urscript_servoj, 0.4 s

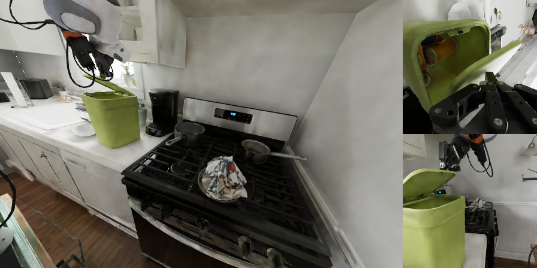R joints 5 -20 -7 -123 44 108 -6, 497 139 383, 17 70 -69, 7 69 72, 1. Camera 139 -589 438, 82 37 -44, 46 -88 10
servoj([0.0801, -0.3571, -0.1183, -2.1418, 0.7706, 1.8890, -0.1019])
rq_move(253)

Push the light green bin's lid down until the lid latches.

servoj([0.1082, -0.4290, -0.0768, -2.3413, 0.8005, 2.0330, -0.1523])
rq_move(255)
